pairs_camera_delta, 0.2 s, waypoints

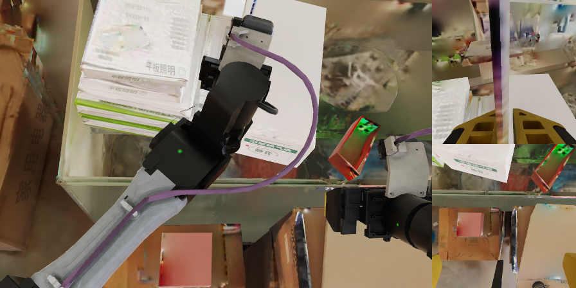R 225 82 592, -14 -10 99, 99 -1 14, 93. L 43 -154 622, 21 -81 55, 96 27 2, 4. Camera 856, 11 -37 -92

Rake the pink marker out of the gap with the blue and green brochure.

R: position x=+0 y=+0 z=+0 | L: position x=-10 y=-6 z=+7 rotation rx=+0.6 ry=-0.9 rz=-1.7 grip=-4
